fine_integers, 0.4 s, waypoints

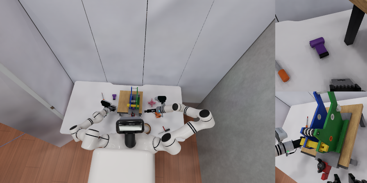R 302 -106 250, 17 63 -75, 34 -76 -56, 22. L 413 234 25, 59 -20 -78, -33 -95 -1, 42. Camera -178 -48 1465, 48 2 -88, 6 -100 0
30225,-10597,24986,-24348,-3497,-3646,2192,41308,23438,2484,28319,-4779,9896,4173

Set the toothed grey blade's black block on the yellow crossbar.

30216,-10605,24973,-24352,-3489,-3629,2150,41035,23462,6475,28312,-5467,9748,0
